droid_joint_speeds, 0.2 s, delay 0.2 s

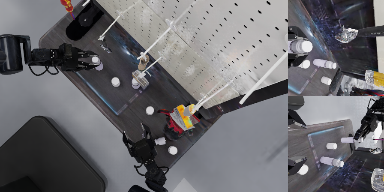R joints -21 -35 35 -68 -15 -1 54, 481 -163 123, 25 80 -54, 95 -30 0, 62. L joints -30 40 -57 -82 45 12 -6, 550 127 137, 66 -56 -50, -64 -77 0, 27. Camera 485 -192 1401, 9 8 -99, 73 -69 1

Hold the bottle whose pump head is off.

[-0.02, 0.11, 0.04, 0.02, 0.03, 0.02, -0.06, 0.42, -0.14, -0.06, -0.12, 0.11, -0.14, -0.06, -0.34, 1.00]
